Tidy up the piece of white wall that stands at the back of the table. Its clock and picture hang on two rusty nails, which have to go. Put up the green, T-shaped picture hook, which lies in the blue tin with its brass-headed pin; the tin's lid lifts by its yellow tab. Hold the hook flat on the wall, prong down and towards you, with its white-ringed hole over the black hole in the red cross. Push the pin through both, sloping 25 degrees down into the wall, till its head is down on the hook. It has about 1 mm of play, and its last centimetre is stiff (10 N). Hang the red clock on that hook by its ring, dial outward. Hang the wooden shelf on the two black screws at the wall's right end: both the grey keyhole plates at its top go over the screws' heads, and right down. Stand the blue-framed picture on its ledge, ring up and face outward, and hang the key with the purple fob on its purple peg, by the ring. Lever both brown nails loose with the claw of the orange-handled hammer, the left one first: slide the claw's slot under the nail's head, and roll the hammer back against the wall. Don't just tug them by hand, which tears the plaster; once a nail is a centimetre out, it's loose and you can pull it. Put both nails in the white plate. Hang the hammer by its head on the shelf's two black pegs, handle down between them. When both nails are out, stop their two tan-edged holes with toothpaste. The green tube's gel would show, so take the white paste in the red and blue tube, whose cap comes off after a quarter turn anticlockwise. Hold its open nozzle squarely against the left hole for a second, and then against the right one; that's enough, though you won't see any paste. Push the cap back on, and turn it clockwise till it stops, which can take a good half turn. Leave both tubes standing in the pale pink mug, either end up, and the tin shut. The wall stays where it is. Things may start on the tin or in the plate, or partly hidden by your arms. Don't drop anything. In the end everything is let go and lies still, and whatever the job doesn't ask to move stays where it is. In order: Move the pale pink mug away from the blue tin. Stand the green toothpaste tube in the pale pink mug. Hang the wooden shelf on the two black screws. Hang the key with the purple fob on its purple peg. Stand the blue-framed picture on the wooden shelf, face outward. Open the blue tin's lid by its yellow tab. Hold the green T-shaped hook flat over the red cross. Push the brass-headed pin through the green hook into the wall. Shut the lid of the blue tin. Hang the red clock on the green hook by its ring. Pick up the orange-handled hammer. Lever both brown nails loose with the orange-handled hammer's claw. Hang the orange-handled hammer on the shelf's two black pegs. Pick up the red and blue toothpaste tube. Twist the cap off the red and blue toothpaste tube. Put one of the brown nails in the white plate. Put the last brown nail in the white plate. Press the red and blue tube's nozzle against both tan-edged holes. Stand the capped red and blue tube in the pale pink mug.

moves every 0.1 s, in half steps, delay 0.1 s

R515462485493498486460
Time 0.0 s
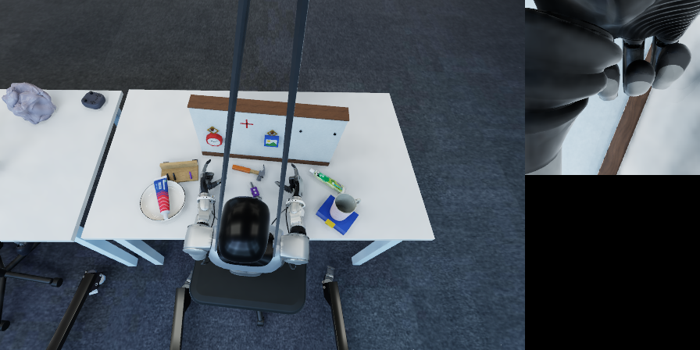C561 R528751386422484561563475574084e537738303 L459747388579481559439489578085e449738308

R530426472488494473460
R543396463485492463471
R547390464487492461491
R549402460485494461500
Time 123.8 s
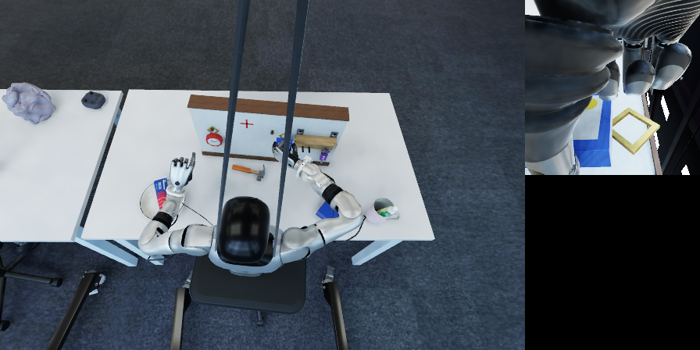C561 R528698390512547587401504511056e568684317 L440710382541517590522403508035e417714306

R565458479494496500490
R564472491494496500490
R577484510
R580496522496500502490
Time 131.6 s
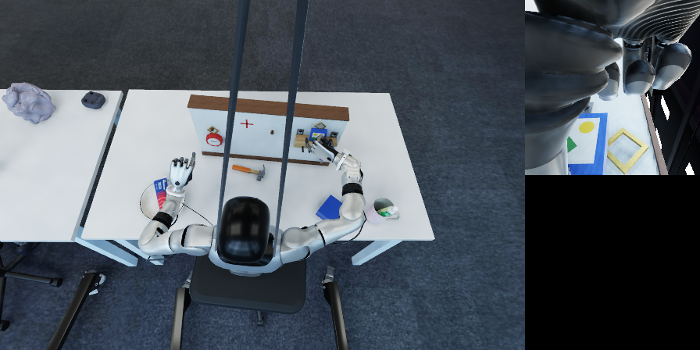C561 R557700396507551586400501508071e569686318 L440710382541517590522403508035e417714306

R494494480
R493496483
R495496484
R495494484
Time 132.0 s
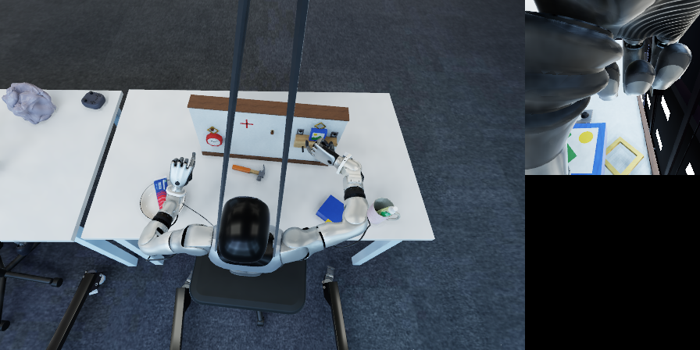C561 R557699393507551586400501508071e570685314 L440710382541517590522403508035e417714306

R495494486
R497496490
R498498496
hold
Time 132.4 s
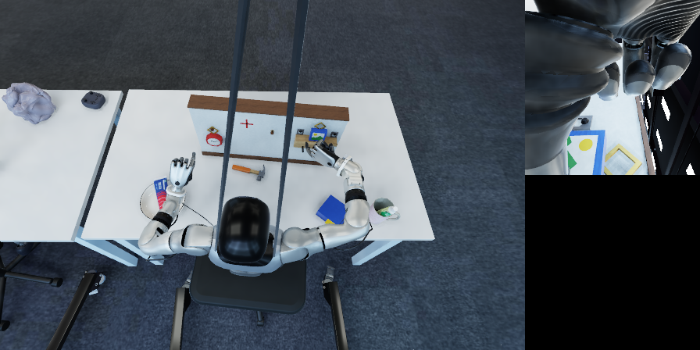C561 R556699391506551586400501507071e570684312 L440710382541517590522403508035e417714306

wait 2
R498500500e500502498
R490506503498502504500e500504500
R482518505493502509500e500510504
R470532506485502513500e500516506
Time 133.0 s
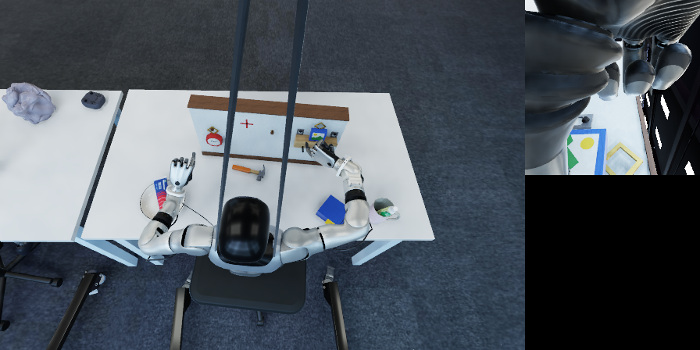C561 R556700392507552585400499509071e571686313 L440710382541517590522403508035e417714306

R460544507479504516500e501522508
R452550504475504518500e501526508
R446558500473506520500e499532508
R441564494469506520500e498538506
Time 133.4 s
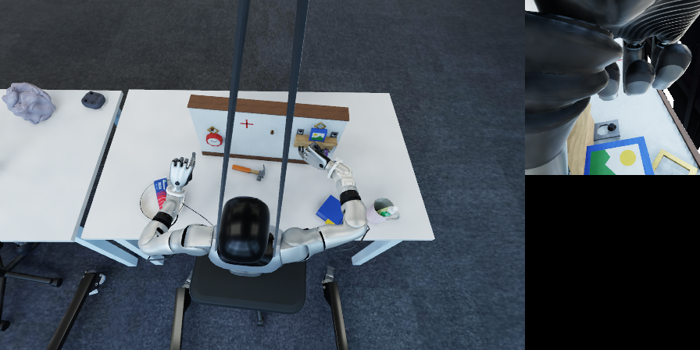C561 R549711392504565576401491514071e570690314 L440710382541517590522403508035e417714306

R439568485465508521500e498544502
R438566477463508519500e498548498
R439564467463510517500e497552492
R445558458463510513500e495554486
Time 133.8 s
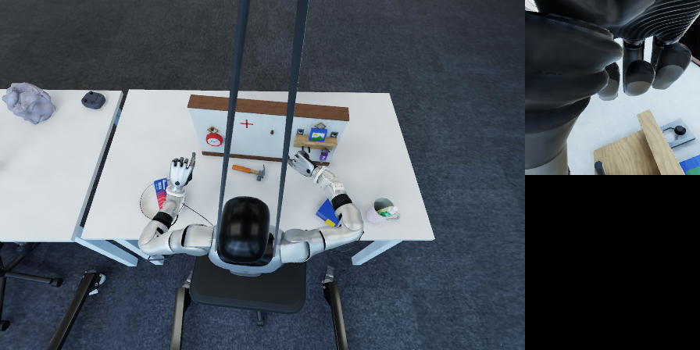C561 R539726388500582557404484524071e570699313 L440710382541517590522403508035e417714306

R454554449465512509500e494556478
R466548442466512505500e492558473
R479542437468514500500e491558465
R495536432472516496500e489556457
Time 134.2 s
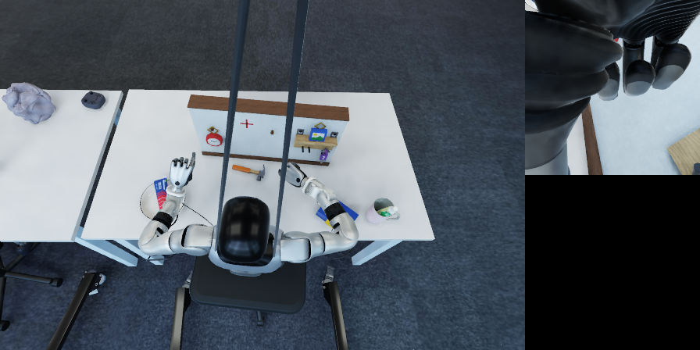C561 R533738378500593536408487536071e569709308 L440710382541517590522403508035e417714306

R513532429473520490500e486550449
R528528426477522484500e486546443
R542524423478526478500e481540439
R556522418478528472500e479536435
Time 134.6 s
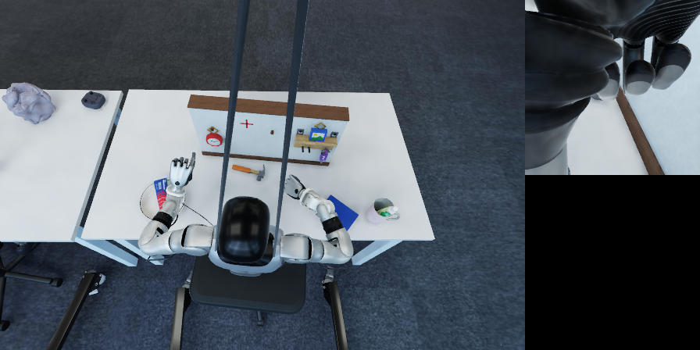C561 R538746364511598517414501551071e566718298 L440710382541517590522403508035e417714306

R568518415479530467500e479528433
R575516410479530463500e477520434
R579512408479530461500e477514434
R577506408479528461500e475510440
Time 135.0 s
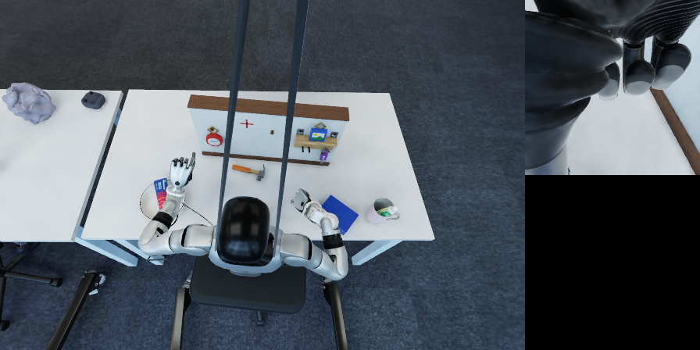C561 R551750349531595498429525566072e562722287 L440710382541517590522403508035e417714306

R571500408479528461500e476504444
R564496413479524461500e478500448
R554494420481522465500e481496455
R543494433484516471500e483496461
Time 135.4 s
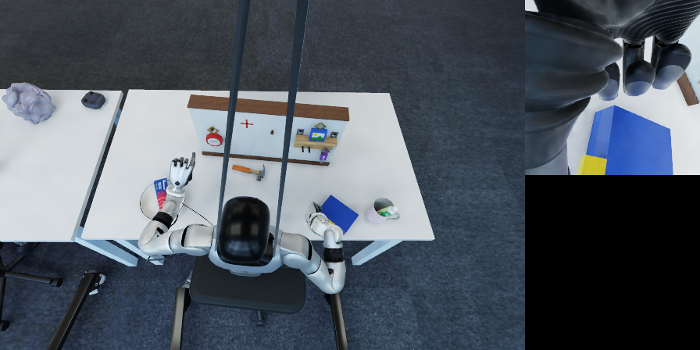C561 R563750334549585480449547572072e558723278 L440710382541517590522403508035e417714306

R532494445488512477500e486496471
R519494464491506485500e491496481
R508498479493502490500e495498490
R499500490
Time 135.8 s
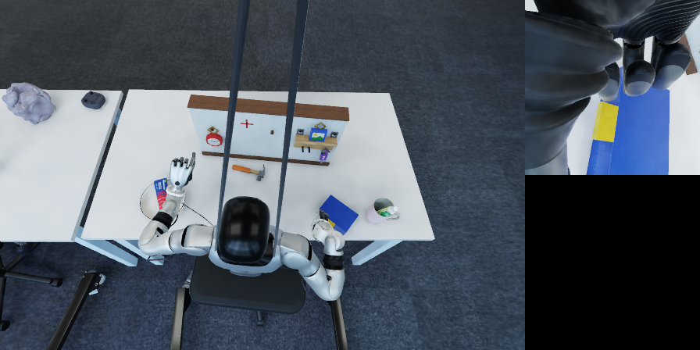C561 R568749328555578472459555573072e556723274 L440710382541517590522403508035e417714306

R493504492
R494504494
R494504494
R494504494
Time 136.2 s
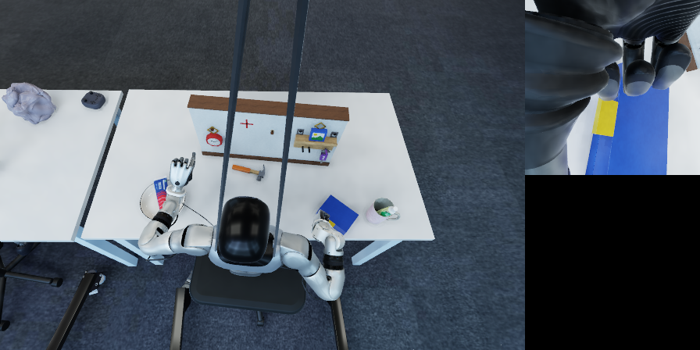C561 R568749327556578472459555573072e556723274 L440710382541517590522403508035e417714306

R494502494
R494502494
R494504494
R494504496
R494504496
R494504494
R494504494
R494504494
R494504494
R494504494
R494504494
R496504494
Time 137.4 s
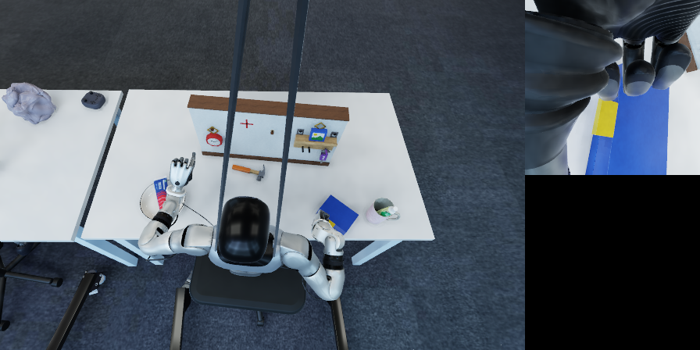C561 R568749328556578472459555572072e556723274 L440710382541517590522403508035e417714306

R498502496
hold
hold
hold
R498502498500500500462
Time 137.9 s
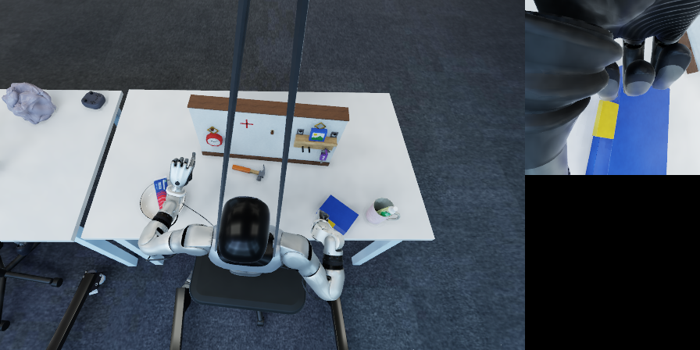C561 R568749327556578473459555572072e556723274 L440710382541517590522403508035e417714306

R498500498500500500462
R500500500500500500481
hold
hold
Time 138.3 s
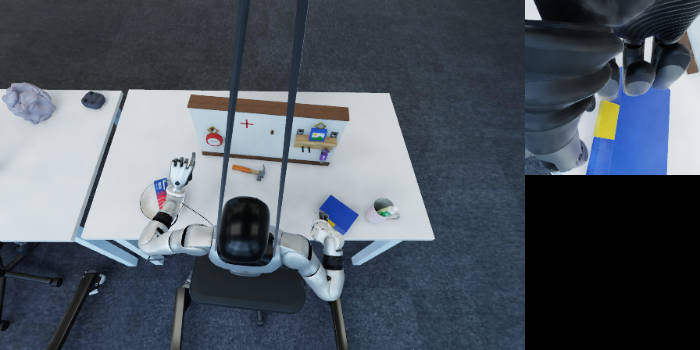C561 R567749327557578473459555572035e556723274 L440710382541517590522403508035e417714306

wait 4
R502520502
R504538504
R515542511
R522534520
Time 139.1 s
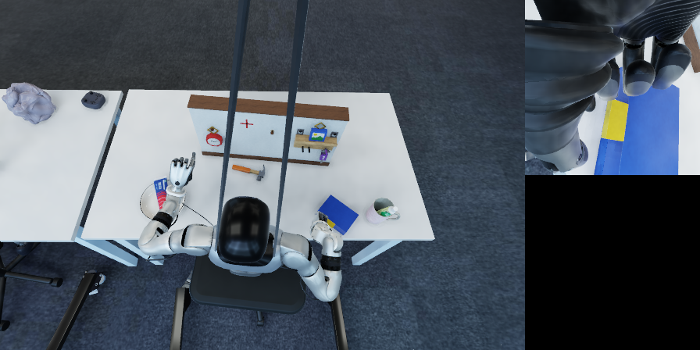C561 R568754327556578472458556572035e555725275 L440710382541517590522403508035e417714306

R528516530
R529506532
R522476522
R513456513
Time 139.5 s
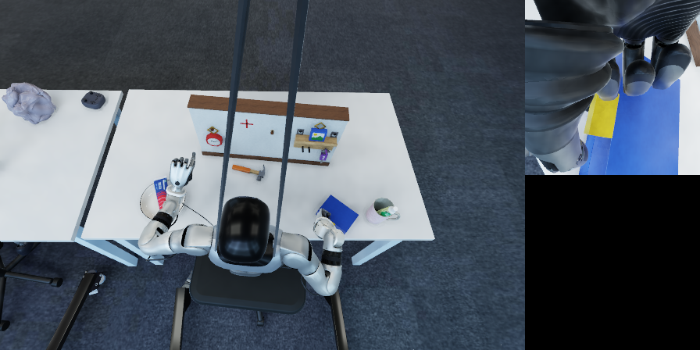C561 R573755333557577472459557571035e557725279 L440710382541517590522403508035e417714306

R511434513
R514426521
R520426529
R525432536502502506500
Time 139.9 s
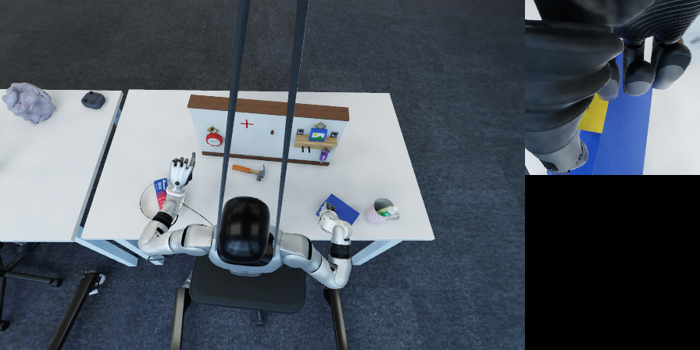C561 R576743336558576472459558570035e564719284 L440710382541517590522403508035e417714306

R533440544504502506500
R538448547502502506500
R542460551
R546468555
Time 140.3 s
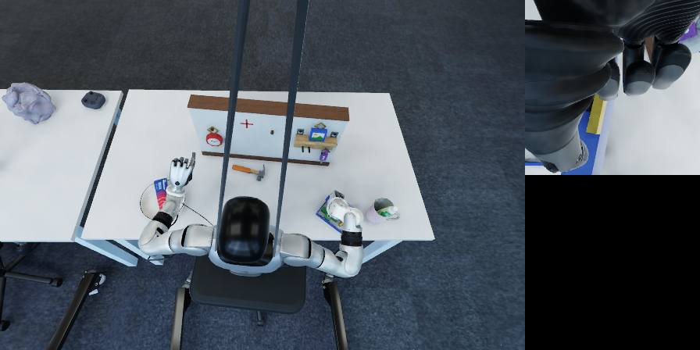C561 R582733344557577472458557571035e570711292 L440710382541517590522403508035e417714306

R548482554
R550490546
R541498533
R534500525e504476522
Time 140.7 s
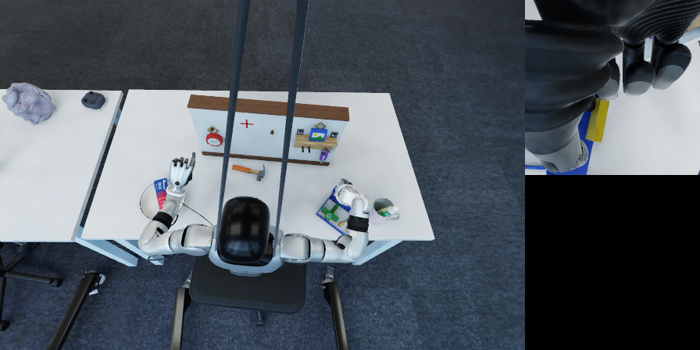C561 R589731353556578473457556571035e572705301 L440710382541517590522403508035e417714306

R530500524e503476516
R526498526
R518498521
R515498515
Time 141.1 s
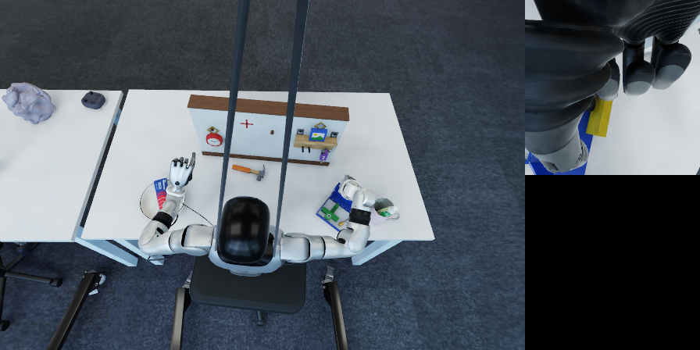C561 R593732356556578471457557570035e572703304 L440710382541517590522403508035e417714306

R513500513
R513500515
R513500515
R513502515
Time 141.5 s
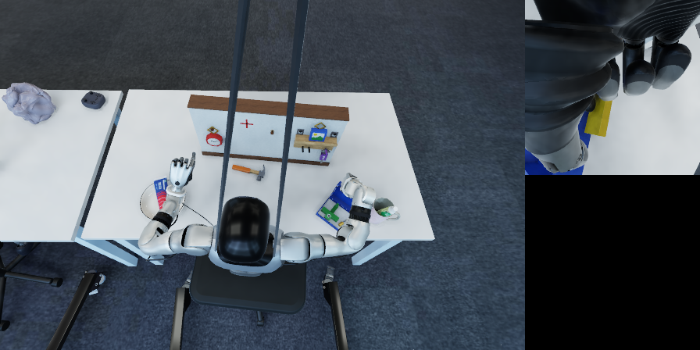C561 R595732358556578471458557571035e572702306 L440710382541517590522403508035e417714306

R511502513
R509500509
R504498506
R502498502
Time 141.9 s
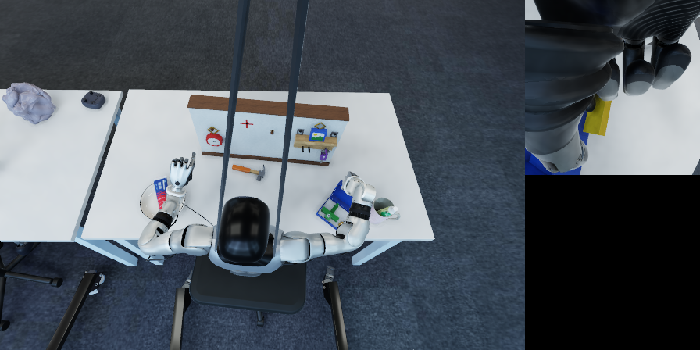C561 R596733360556578471458556571035e572701308 L440710382541517590522403508035e417714306

hold
R500496502
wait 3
R489482493502500500495
R481466481504500500495
R470450480508506503500
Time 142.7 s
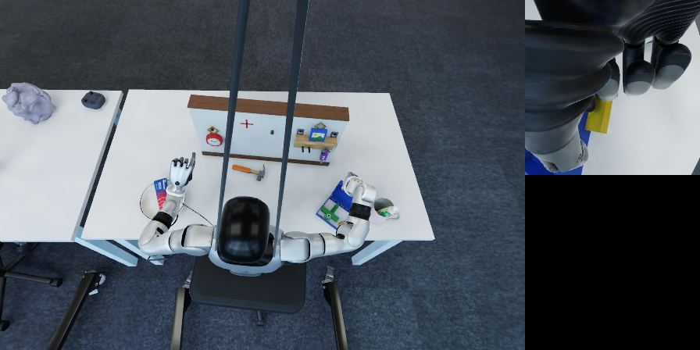C561 R595732357556577469459558570032e572702307 L440710382541517590522403508035e417714306

R469438488516512505500
R468444496521522508500
R468454500525530510500e502498480
R468466504527536512500
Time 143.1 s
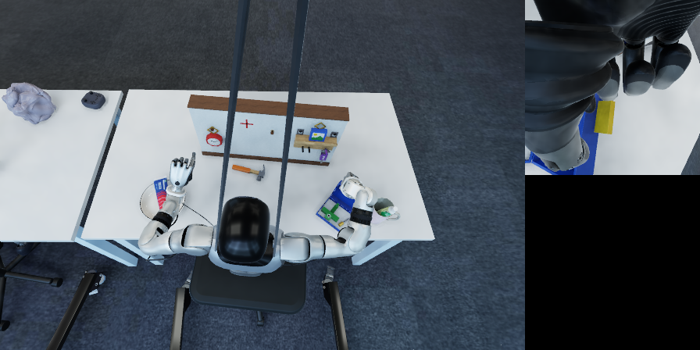C561 R590725355550580469466552578032e572703303 L440710382541517590522403508035e417714306

R468474504527538512500
R470480504529538514500
R472486502529538512500
R474492502529540512500
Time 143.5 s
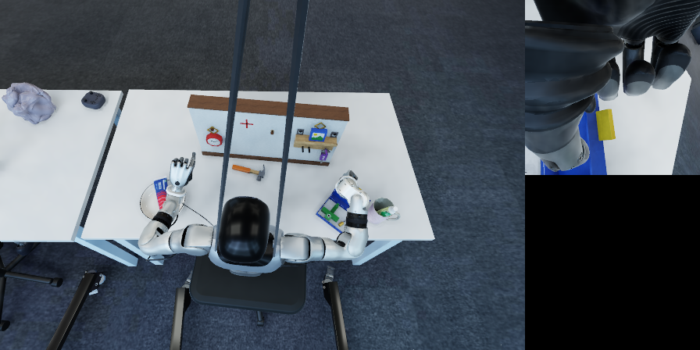C561 R586724354538587469482540590032e571707301 L440710382541517590522403508035e417714306

R474496502527540510500
R478504500527540508500
R478510500527540508500
R478516500527542508500e481536493
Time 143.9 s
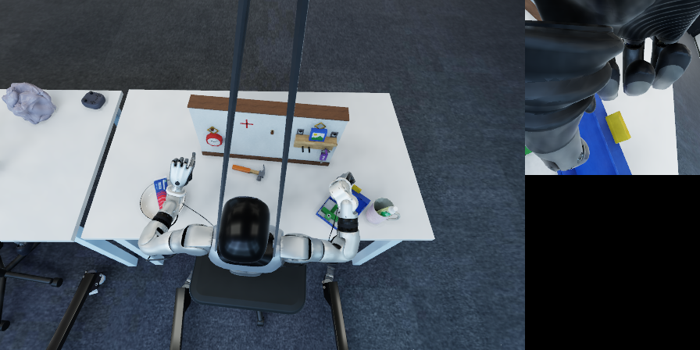C561 R581726354525593473501528596032e568714301 L440710382541517590522403508035e417714306

R480520500527542508500e481534493
R478530500525540508500
R474538502525538508500
R476542502525540506500
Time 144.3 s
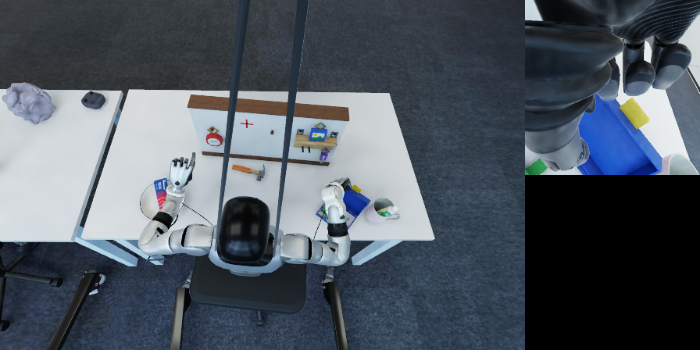C561 R576733353513597480523516596032e563722299 L440710382541517590522403508035e417714306

R478546500524540504500
R480550500524538504500
R484546501524532502500
R488534503520526500500
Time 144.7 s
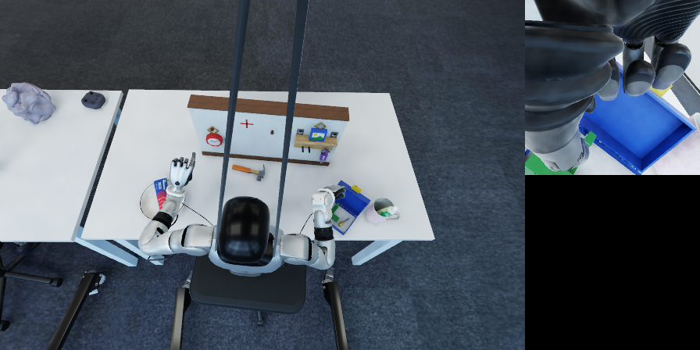C561 R572743352504599490544508590032e555731298 L440710382541517590522403508035e417714306

R492528503514520499500
R492524505512516499500e488508495
R492522505510512499500e494504494
R492518505510510499500
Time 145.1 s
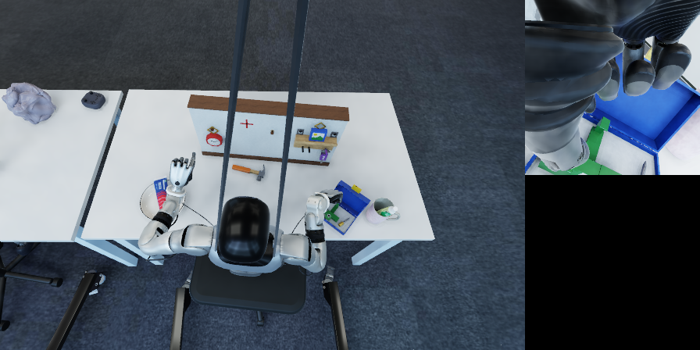C561 R571748352502600495553503584032e550734297 L440710382541517590522403508035e417714306

R492516505508508501500
R494514504508506499500
R494512504506506500500
R492512505508506499500e506496498
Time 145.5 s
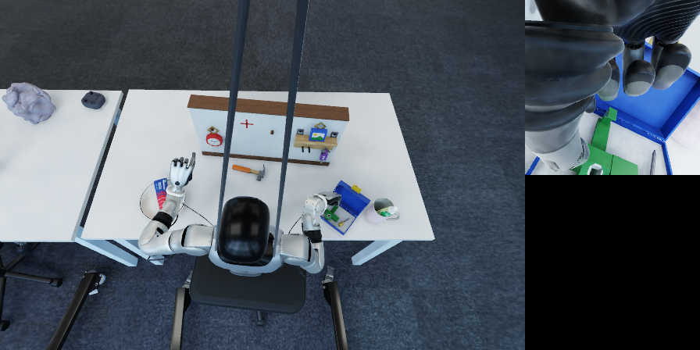C561 R570752351500600498558502582032e549734296 L440710382541517590522403508035e417714306

R494508504506504500500e514492499
R494502504506502498500
R492502505
R496498504
